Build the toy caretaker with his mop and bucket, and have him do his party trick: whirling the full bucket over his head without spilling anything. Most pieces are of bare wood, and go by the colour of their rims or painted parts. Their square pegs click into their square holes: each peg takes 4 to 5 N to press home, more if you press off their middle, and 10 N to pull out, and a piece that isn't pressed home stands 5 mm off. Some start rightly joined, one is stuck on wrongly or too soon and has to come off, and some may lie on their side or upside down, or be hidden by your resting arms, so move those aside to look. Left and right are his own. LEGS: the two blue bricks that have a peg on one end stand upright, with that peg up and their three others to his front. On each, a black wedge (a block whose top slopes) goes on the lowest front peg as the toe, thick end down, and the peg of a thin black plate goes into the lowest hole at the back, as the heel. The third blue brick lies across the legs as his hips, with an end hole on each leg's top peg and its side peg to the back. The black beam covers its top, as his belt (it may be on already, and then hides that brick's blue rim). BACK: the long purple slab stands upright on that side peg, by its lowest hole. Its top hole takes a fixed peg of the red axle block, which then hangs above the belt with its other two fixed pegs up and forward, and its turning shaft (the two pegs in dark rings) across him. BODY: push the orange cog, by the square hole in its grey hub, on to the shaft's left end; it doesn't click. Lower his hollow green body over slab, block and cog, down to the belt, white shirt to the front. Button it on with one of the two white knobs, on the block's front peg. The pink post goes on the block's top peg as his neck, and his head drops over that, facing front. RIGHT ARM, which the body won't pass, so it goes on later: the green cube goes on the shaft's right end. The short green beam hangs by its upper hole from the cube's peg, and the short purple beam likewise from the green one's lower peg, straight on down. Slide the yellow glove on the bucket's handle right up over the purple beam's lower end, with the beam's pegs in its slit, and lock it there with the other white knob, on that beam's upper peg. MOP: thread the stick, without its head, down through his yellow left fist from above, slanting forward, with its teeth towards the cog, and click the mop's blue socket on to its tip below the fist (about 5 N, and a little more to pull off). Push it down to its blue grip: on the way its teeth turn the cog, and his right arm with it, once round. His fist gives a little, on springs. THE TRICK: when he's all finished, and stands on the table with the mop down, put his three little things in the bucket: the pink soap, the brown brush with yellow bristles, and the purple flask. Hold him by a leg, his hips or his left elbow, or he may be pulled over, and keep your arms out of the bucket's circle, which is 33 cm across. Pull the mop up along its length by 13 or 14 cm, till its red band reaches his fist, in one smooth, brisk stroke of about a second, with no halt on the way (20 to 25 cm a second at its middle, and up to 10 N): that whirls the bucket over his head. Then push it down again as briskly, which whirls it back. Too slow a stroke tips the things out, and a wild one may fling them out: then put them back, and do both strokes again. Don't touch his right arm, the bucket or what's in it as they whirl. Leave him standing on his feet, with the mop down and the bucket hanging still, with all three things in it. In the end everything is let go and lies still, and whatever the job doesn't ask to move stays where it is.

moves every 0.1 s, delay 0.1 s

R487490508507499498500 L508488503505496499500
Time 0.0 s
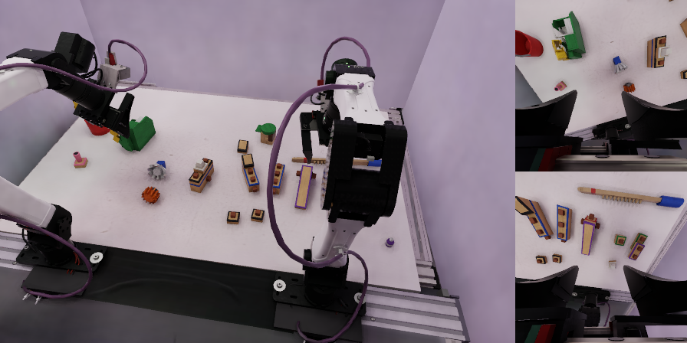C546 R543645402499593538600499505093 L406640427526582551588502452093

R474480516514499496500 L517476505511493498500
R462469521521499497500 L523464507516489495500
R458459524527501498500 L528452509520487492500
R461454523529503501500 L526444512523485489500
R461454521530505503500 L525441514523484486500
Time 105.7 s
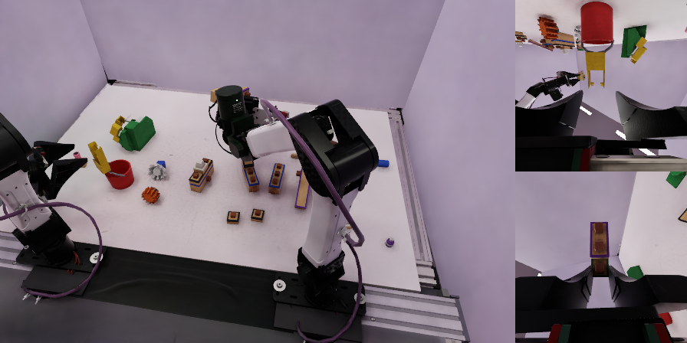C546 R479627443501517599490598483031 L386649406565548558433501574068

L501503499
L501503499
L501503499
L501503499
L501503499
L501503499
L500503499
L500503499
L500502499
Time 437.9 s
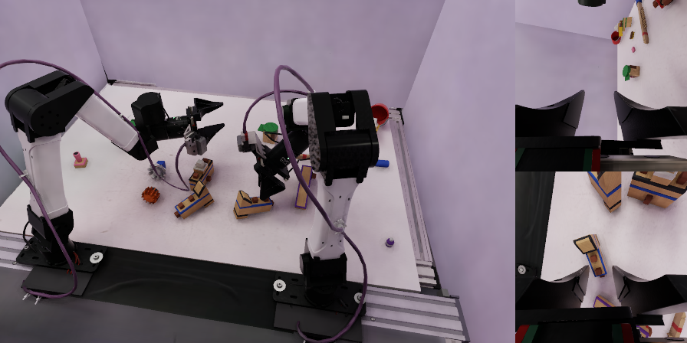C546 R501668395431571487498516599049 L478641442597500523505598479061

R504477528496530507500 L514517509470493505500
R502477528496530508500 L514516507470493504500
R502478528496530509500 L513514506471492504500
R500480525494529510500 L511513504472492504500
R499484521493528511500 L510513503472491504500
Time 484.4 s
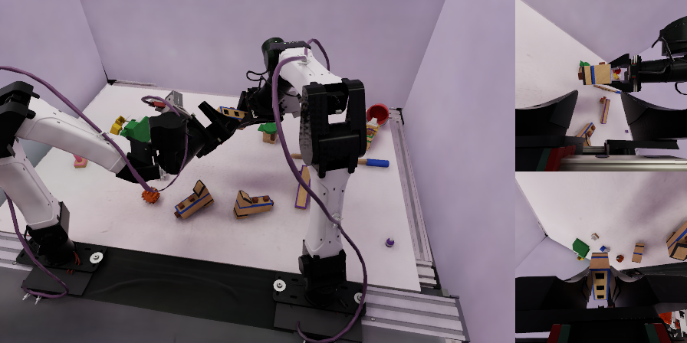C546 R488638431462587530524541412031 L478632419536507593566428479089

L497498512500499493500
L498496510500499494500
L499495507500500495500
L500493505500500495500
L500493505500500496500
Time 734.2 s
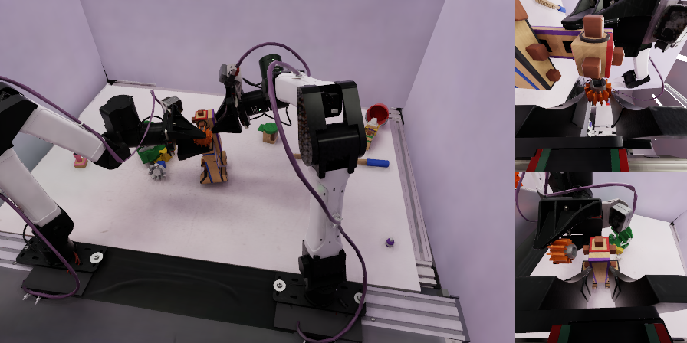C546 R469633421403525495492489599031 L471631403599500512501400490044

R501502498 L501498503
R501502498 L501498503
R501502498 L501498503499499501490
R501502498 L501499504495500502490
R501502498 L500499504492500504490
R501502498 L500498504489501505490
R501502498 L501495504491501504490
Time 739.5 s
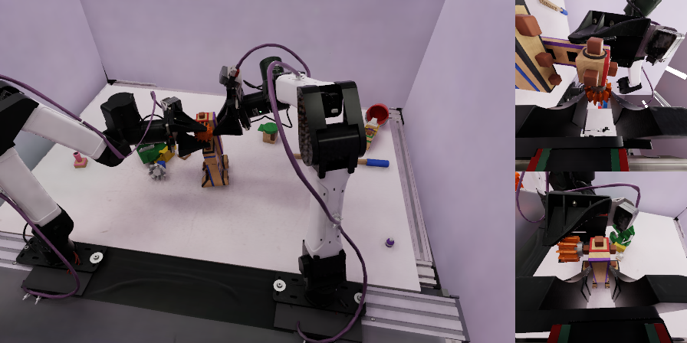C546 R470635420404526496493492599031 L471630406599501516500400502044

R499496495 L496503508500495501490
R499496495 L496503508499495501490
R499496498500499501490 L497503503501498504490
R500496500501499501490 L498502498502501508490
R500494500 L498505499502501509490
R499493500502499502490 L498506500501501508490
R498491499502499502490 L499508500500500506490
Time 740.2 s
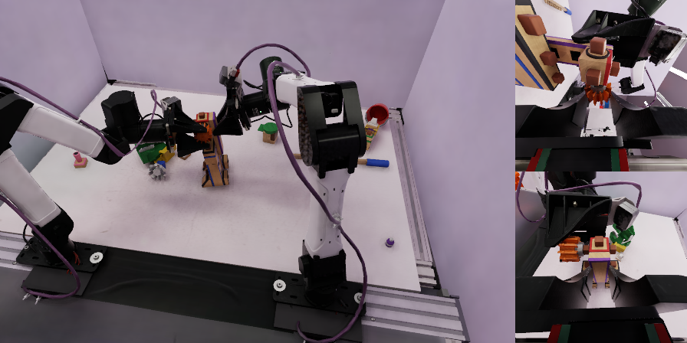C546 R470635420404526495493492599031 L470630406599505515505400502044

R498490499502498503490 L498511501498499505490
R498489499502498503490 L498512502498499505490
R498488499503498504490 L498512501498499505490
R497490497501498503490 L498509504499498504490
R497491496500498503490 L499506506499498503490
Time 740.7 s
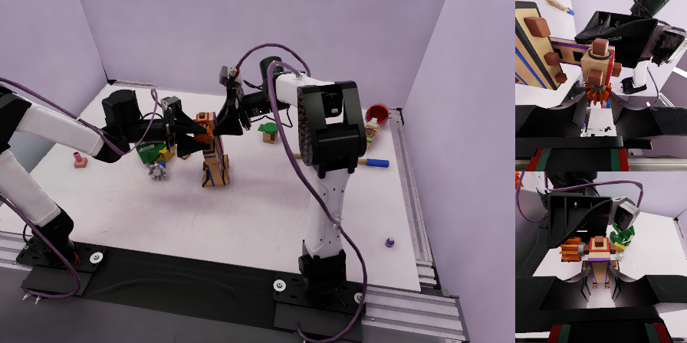C546 R470635420404527495493492599031 L470631406599506515506400501044

R497493495499498503490 L499504507500497502490
R498493496499498503490 L499503508500497502490
R498495495499498502490 L498501510500497502490
R498496494498498502490 L498500513501497502490
R498497494497498502490 L499498515501496501490
R498497494497498502490 L499498514502496501490
R498497494497498502490 L499498514502495501490
R497497493497498502490 L499498514502495501490
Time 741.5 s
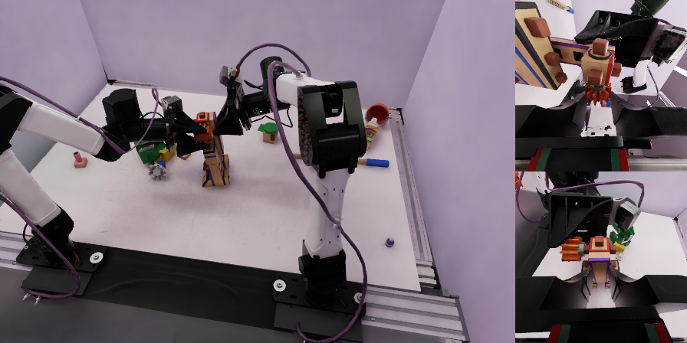C546 R470635420404527496493492599031 L470631406599507514507400501044

R497497493497498502490 L499498514502495501490
R497497493497498502490 L499498514502495501490
R497497493497498502490 L499498514502494501490
R497497493497498502490 L499498514502494501490
R497497493497498502490 L499498514502494501490
R498497495498498502490 L499499510502496499490
R498497497499499501490 L498499506502497498490
R499497499 L498500502502499497490
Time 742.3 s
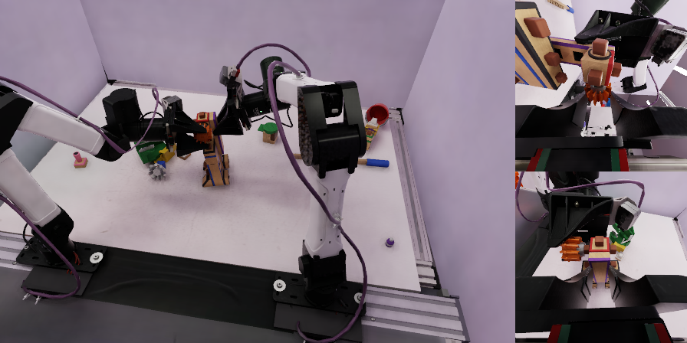C546 R470635421404527496493492599031 L470631407599506513506400501044

R499497500501499501490 L497501498501500496490
R498500499500499500490 L497496499503500495490
R498504497498500500490 L498492500504499495490
R498505496497500499490 L498490501504499495490
R498507495496500499490 L498488501505498495490
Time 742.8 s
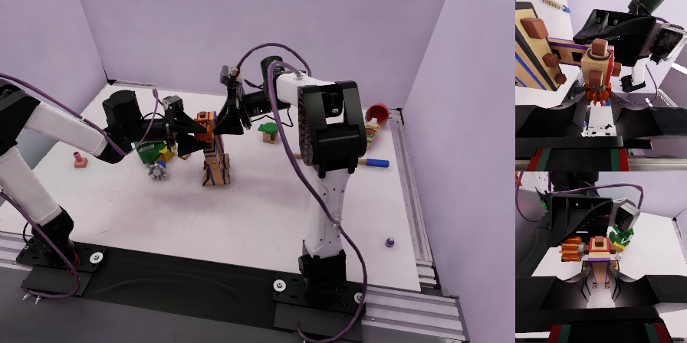C546 R470634421404526496494491599031 L470631407599503513503400499044

R497505494496499500490 L497493505503497497490
R497502493496498501490 L497498509501496499490
R496504491494498501490 L497496510503496498490
R496505489493498500490 L497494512505495498490
R498505491493498500490 L496496513504493498490
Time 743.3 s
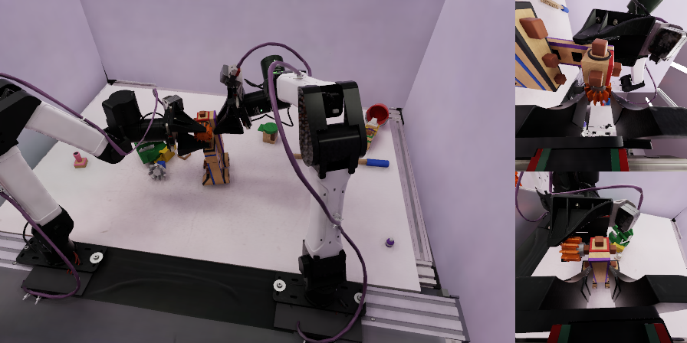C546 R470634421404526496494491599031 L470631407599502512502400499044

R499504492494499500490 L495498513502491499490
R497498493496498502490 L495504513498492501490
R496493492497497504490 L495510512495492502490
R494494491497496504490 L497508512496494502490
R493495489496496503490 L498505511498496501490
R494499489495496502490 L497501511501495500490
R495502489494497501490 L497498511502495499490
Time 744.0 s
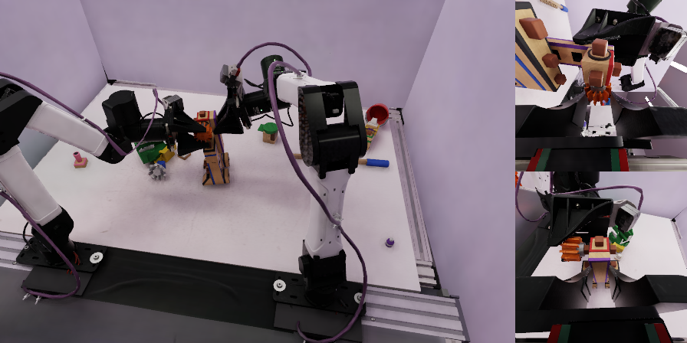C546 R470634421404526496494491599031 L470630407599501511501400499044

R496505490494498501490 L498495512504494499490
R496505491494498500490 L498494512504494499490
R496503491494498501490 L497496513503494499490
R496501490494498501490 L497499515501493500490
R496499491496497502490 L496502516499493501490
R496499491495497502490 L497502516499493501490
R496499491495497502490 L497501516500493501490
R496499491496497502490 L497501516500493501490
R496499491495497502490 L497501516500493501490
R496499491495497502490 L497501516499493501490
R496499491495497502490 L497502516499493501490
R496499491495497502490 L497501516500493501490
R496499491495497502490 L497501516500493501490
R496499491495497502490 L497501516500493501490
R496499493496498502490 L497502509499494501490
R497499495497498502490 L497502503499495500490
R497499496498499501490 L498502497499496500490
R497500496 L498502493499496500490
R498500497 L498502490499497500490
R498500498 L498503491499497501490
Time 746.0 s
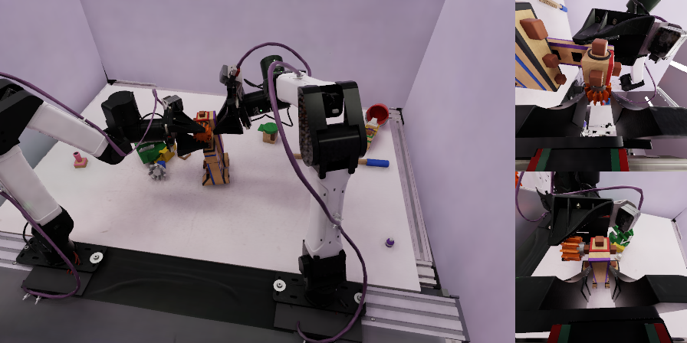C546 R470634420404527496493491599031 L470631406599501512501400499044

R499499500499499501490 L498502489
L499502487499500501490
R500499502501500501490 L499502485
R499498503 L499502483
R500498504 L499502482499502501490
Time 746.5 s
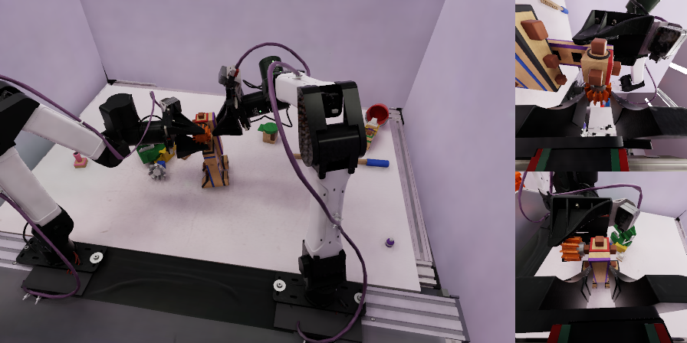C546 R469635419404527495492493599031 L470631405599501515501400499044

R500498504 L499502482499503501490
R500498505 L500502483499504501490
R501499505 L500503484499504501490
R501499506 L499503484499504501490
R500499505 L499503484499504501490
R501499506 L499503484499504501490
R501498506 L499502484499504501490
R501499506 L499502484499504501490
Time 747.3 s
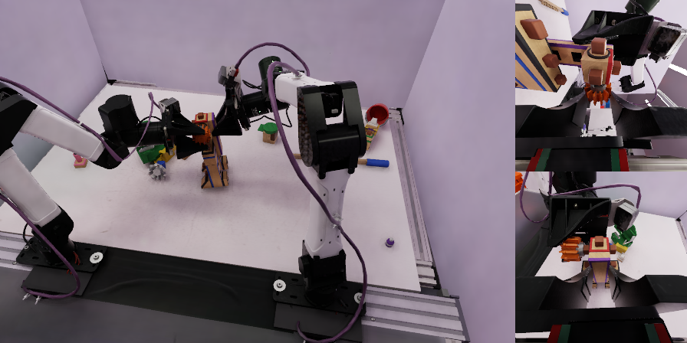C546 R469634419404527494492493599031 L469631405599501516501400499044

R501498506 L500502486499504501490
R500498506503501501490 L501501489499504501490
R500498507503501501490 L501502489499504501490
R500498507503501501490 L501502489499504501490
R500498507504501501490 L501502489499504501490
R500498507504501501490 L501502489499504501490
R500498507504501501490 L501502489499504501490
R500498507503501501490 L500502489499504501490
R500498507504501501490 L501501490499503500490
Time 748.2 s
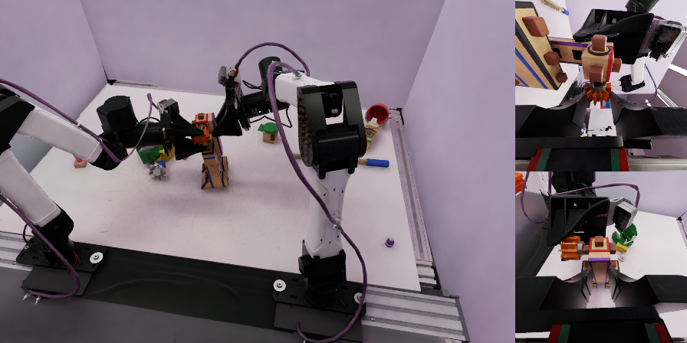C546 R469635419404527494492493599031 L469631404599501516502400500044

R500498506503501501490 L501500492
R501499506 L501500494
R501499505 L500499496
R501499505 L500499496
R501499505 L500499496
R501499505 L500499496
R501499505 L500498497
R501499505 L500498497
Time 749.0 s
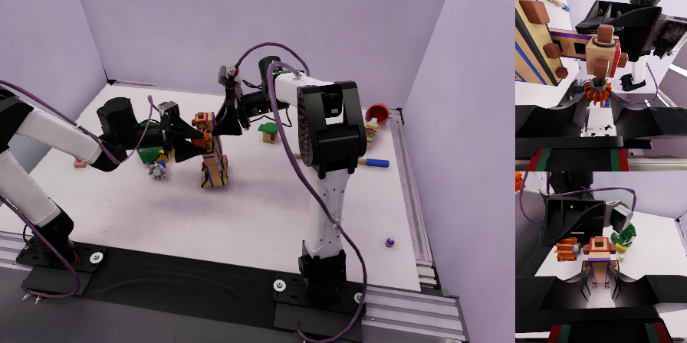C546 R469634420404526495492492599031 L469632403599502515502400501044

R501500503 L500498497
R500501502 L500498497
L500498497
L501498497
L500498497
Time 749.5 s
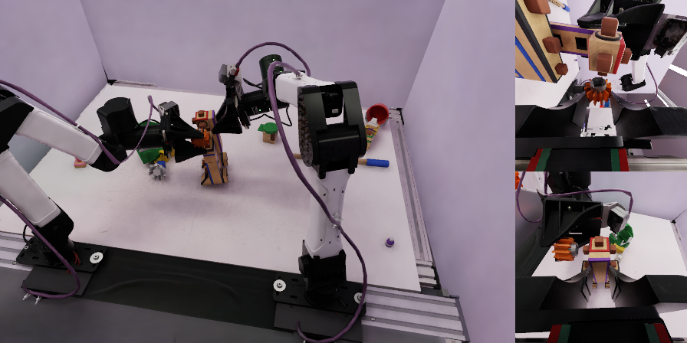C546 R469634421403526496493490599031 L469632403599502515502400501044

L500498497
L500498497
R500502499 L501498497
R500502499 L501498497
L501498497
L500498498
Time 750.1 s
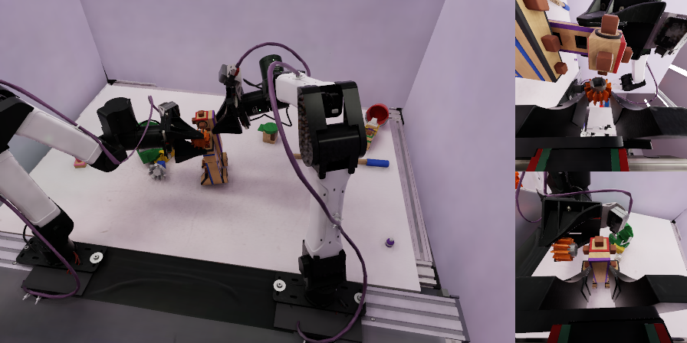C546 R469634421403526496493490599031 L469632402599502514502400501044

L500498499
L500498499
R501502499 L500498499501500507490
R501502499 L501498500502500514490
R501503500499500499490 L502498501502499520490
R501503500 L504497505503499524490
R501503500 L504505506501498528490
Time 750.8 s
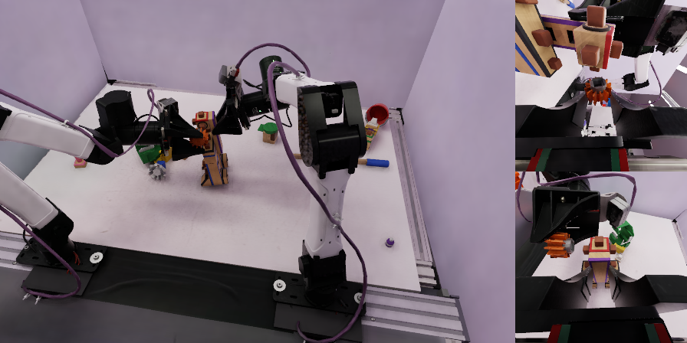C546 R469634420403526496493491599031 L469628401598512513512401498044

R501504500 L501515506498497531490
R501505500499500498490 L499518504498496532490
R501505500 L497517503498496532490
R502506500498501498490 L496514503499497532490
R501507500 L495513504500497531490
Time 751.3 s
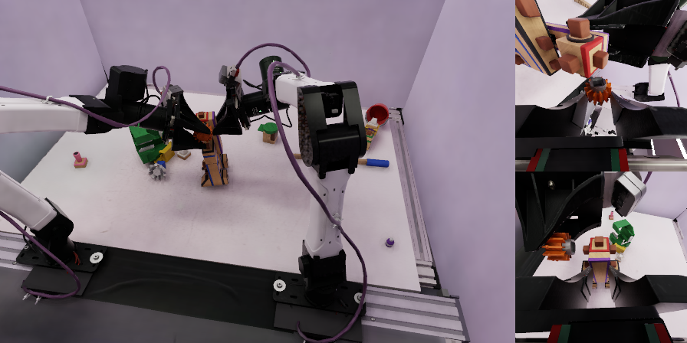C546 R469634420404526495493492599031 L471628402590541517541409499044

R501507501498501498490 L495516504499497532490
R502508501498501497490 L493519503498497533490
R501507501499501497490 L492518502499497533490
R502508501498501497490 L491514503499497533490
R502509502498501497490 L490513503500497532490
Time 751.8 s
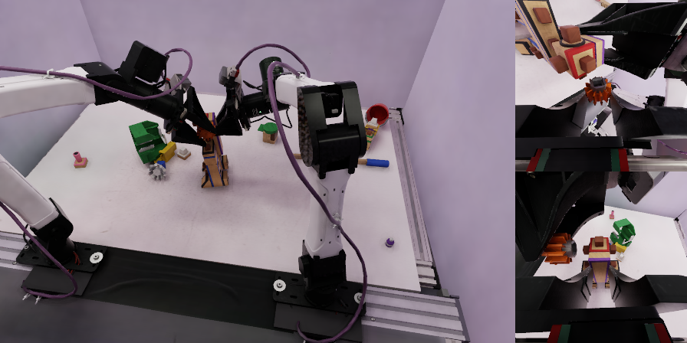C546 R469635420404526495493492599031 L472629404573566519567426501044

R502509502498501497490 L489512503500497532490
R502510502498501497490 L487513502500497532490
R502511502498502496490 L486512501499497533490
R502511502498502496490 L485511501499497533490
R502512502497502496490 L484510501499497533490
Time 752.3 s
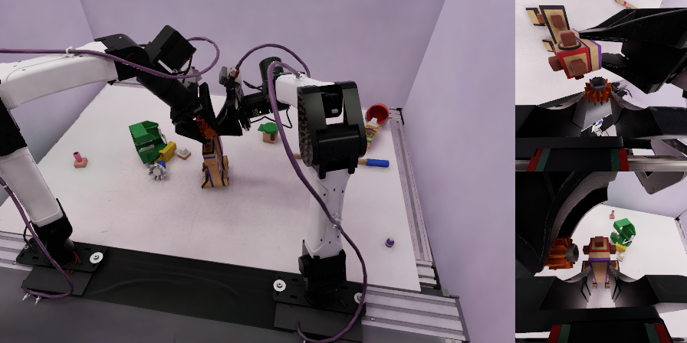C546 R470635420404526495493493600031 L473629405549585520586449503044

R502512502498502496490 L482511500499498526490
R502512502498502496490 L481510498499498520490
R502512502498502496490 L480509497499499514490
R502512502498502496490 L485505499500499510490
R502512502498502496490 L491503500500500507490
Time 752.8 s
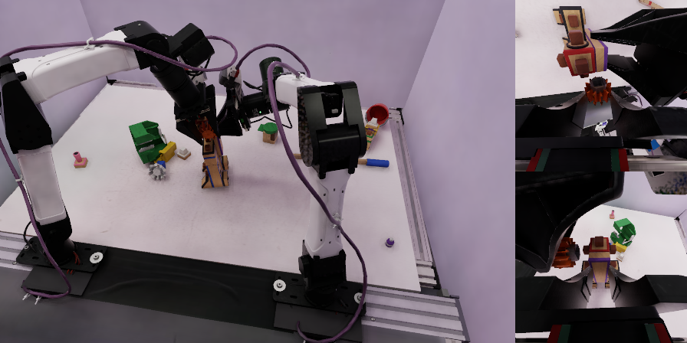C546 R470635420404526495493493600031 L470631404533592520594466504044

R502512502498502496490 L493502501500500505490
R502511502498502496490 L494502501500500505490
R502511502498502496490 L495502501500500505490
R502511502498501496490 L495502501500500505490
R502511502498501496490 L495502501500500505490
R502511502498502496490 L495502501500500504490
R502511502498502496490 L495501501500500504490
R502511502498502496490 L496502501500500504490
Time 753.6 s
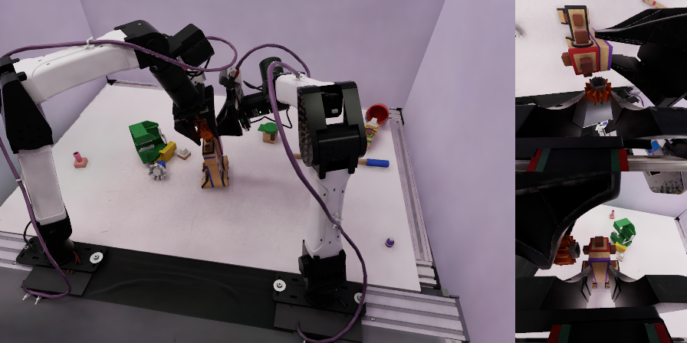C546 R470635420404526495493493600031 L469631404531593520594467505044

R502511502498502496490 L496502501500500504490
R502511502498501496490 L497502501500500503490
R502511502498501496490 L497502501500500503490
R502511502498502496490 L497502501500501503490
R502511502498502496490 L497502501500501503490
R502511502498502496490 L497502501500501503490
R502511502498502496490 L497502501500501503490
R502511502498501496490 L497502501500501503490
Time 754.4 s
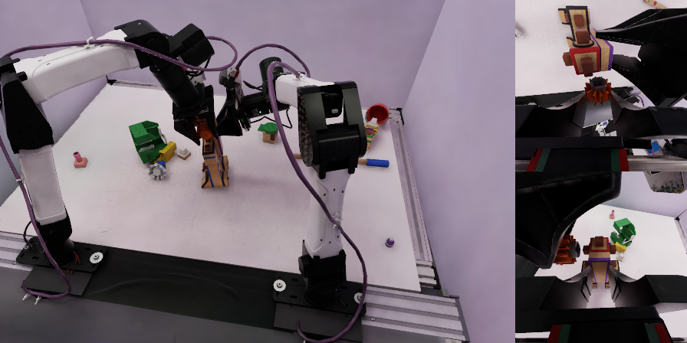C546 R470635420404526495493493600031 L469631404531593520595468505044

R502511502498501496490 L497502501500500503490
R502511502498502496490 L497501501
R502511502498502496490 L498501500
R502511502498502496490
R502511502498502496490
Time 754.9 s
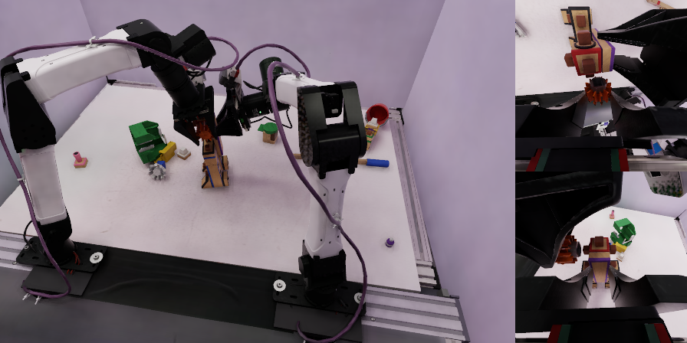C546 R470635420404526495493493600031 L469631405529594520595470505044

R502511502498501496490
R502511502498501497490
R502511502498502496490
R502511502498502496490
R502511502498501496490
R502511502498501497490
R502511502498502497490
R502511502498502496490
R502511502498501496490
R502511502498501497490
R502510502498501497490
R502511502498502496490
R502511502498501496490
R502511502498501497490
R502511502498501496490
R502511502498502496490 L499496504499501503490
R502510502498501497490 L498493507498502505490
R502511500497501497490 L498493511499502505490
R501511499496501497490 L494498510500501504490
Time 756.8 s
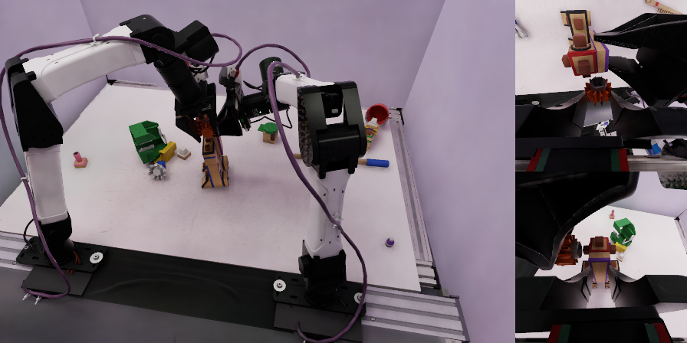C546 R470635420404526495493493600031 L470629406528594520596471504044

R501511498496501497490 L490502506500501504490
R501511497495501497490 L490502508
R501511497495501497490 L492501512501499502490
R501512496494500497490 L494500515
R501512495494500497490 L495500515502499501490
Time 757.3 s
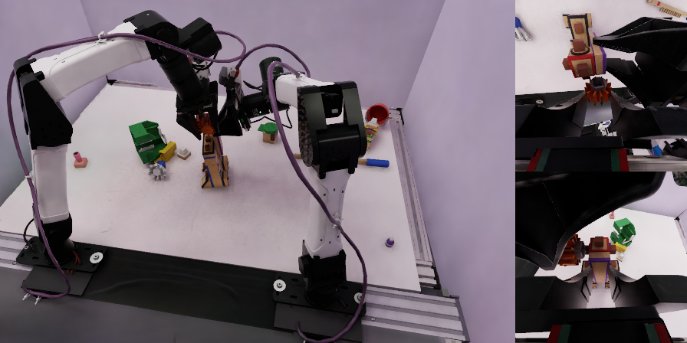C546 R470635420404526495493493600031 L470629407525595519597474502044

R501511495494500497490 L495500515
R501512495494500497490 L495500515503499500490
R502511496494501497490 L495500515503498500490
R502511496494501497490 L495500515503498500490
R502511496494501497490 L495500515503498499490
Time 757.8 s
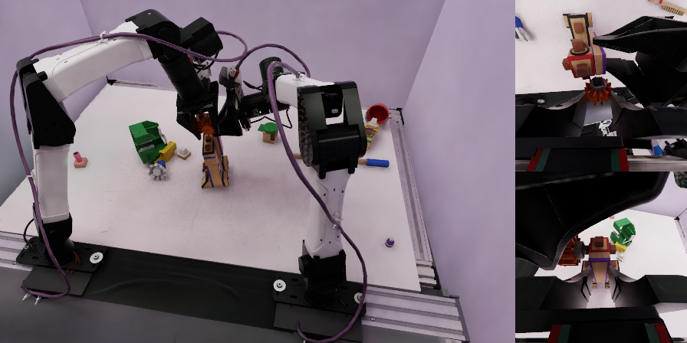C546 R470635420404526495493493600031 L470629407525595518597475502044

R502511496494500497490 L495500515503498500490
R502512496494500497490 L495500515503498500490
R502511496494500497490 L495500515503498500490
R501511496495500497490 L495500515503498500490
R501511496495500497490 L495500515503498500490
R501511496495500497490 L495500514503498500490
R502511497495501497490 L495500514504498500490
R502510497495500498490 L496500514504498501490
R501510496495500498490 L496500513504497501490
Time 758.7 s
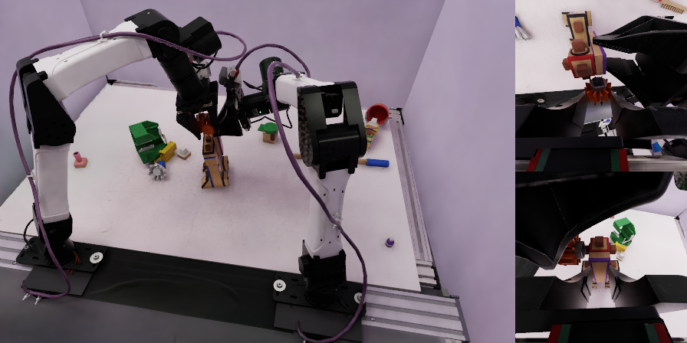C546 R470635420404527496494493600031 L470629407526595516596474501044

R501510496495500498490 L496500513505497501490
R501510496495500498490 L496500513505497501490
R501510496495500498490 L496500513505497501490
R502510497495500498490 L499498511504498501490
R502510497496500497490 L502496510503498502490
R502510497496500497490 L502496510503498502490
R501510498497500497490 L504494508502498502490
R501509500497500498490 L505492507503499501490
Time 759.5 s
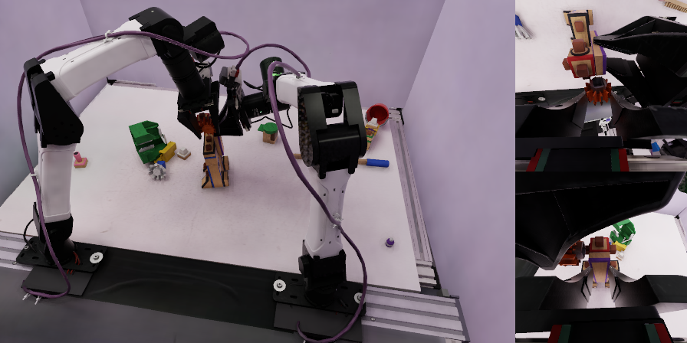C546 R470635420404527496494494600031 L470629407523596514597476502044

R501509499498500498490 L505492507503499501490
R500509499497500498490 L503494504503499500490
R500509498497500498490
R500509498497500498490 L499501494
R500510498497500498490 L499501494
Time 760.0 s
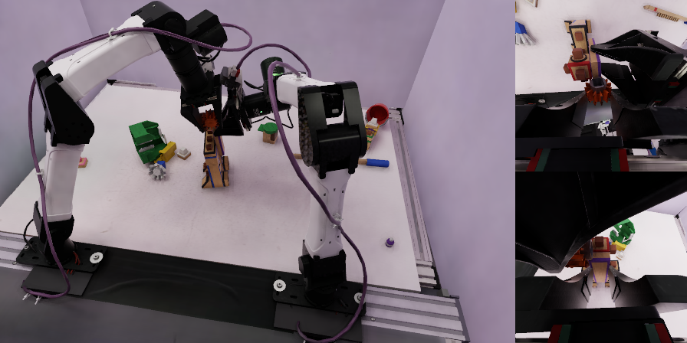C546 R470635420404527496494494600031 L472627411523595518597476502044

R500510498497500498490 L499501494
R500510498497500498490 L499501494
R500510498497500498490 L499501494
R500510498497500498490 L499501494
R500509498497500498490 L499501494
R500509498497500498490 L499501494
R500509498497500498490 L500501495
R500509498497500498490 L500498495
R500509498497500498490 L500498496
R500508499497500498490 L500498497
R500508499 L499498497
R500508499 L499498497
R500508499 L499498497
R500508499 L500498497
R500508499 L500498496
R500508499 L500498497
R500508499 L499498497
R500508499 L499498497
R500508499 L500498497
R500508499 L500498497
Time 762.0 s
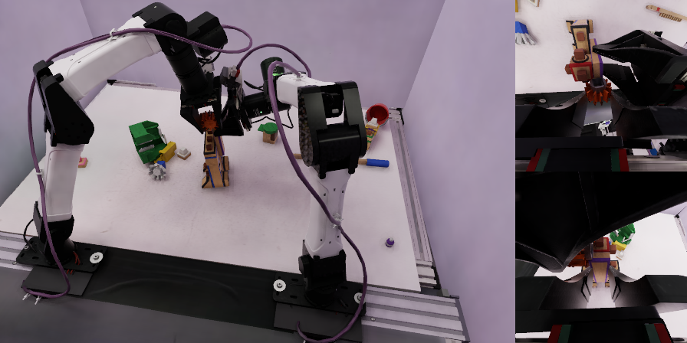C546 R470636420404527496494494600031 L471628411522596518597477502044

R500508500 L498499494498500501490
R500508501499500498490 L497499491496500503490
R500508501 L497499491496500503490
R500508502 L496500488494501505490
R500508503 L499501488493501505490
R500507503500501498490 L501503488493501505490
R500508503 L502504489494501504490
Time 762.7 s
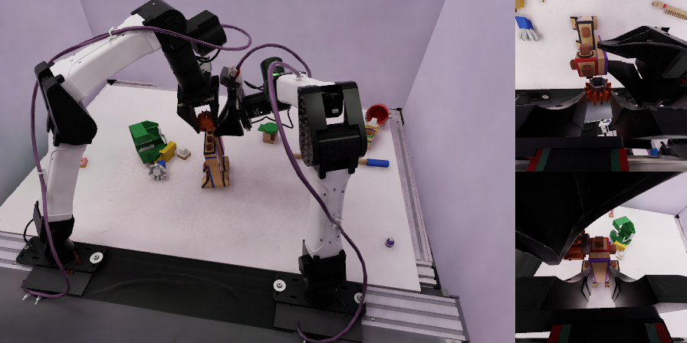C546 R470636420404527496494493600031 L469627409518597516598481503044

R500508503 L502503491495501502490
R500508502 L504501493496501501490
R500508501 L505501495497501501490
R500508501 L505501495497501500490
R500508501 L506501495497501500490
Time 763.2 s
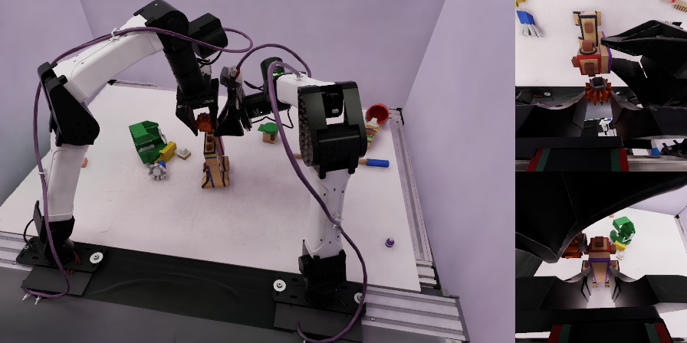C546 R470636420404527496494493600031 L468627408516598514599483503044

R500507501 L506501495497501500490
R500508501 L506501495497501500490
R500507501 L506501495497501500490
R500507501 L506501495497501500490
R500507501 L505501496497501500490
R500508501 L504500496
R500507501 L502500497
R500507501 L501498498
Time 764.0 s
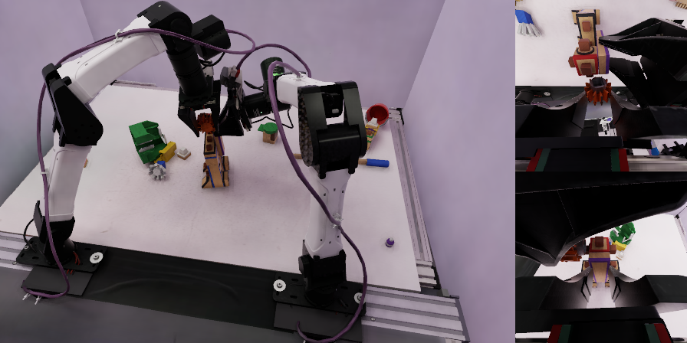C546 R470636420404527496494493600031 L469628407515598513599484503044

R500507501 L502498498
R500507501 L502498498
R500507501 L502499498
R500507501 L502499498
R500508501 L502499498
R500508501 L502499498
R500508501 L502499498
R500507501 L502499498
R500507501
R500508501
R500507501
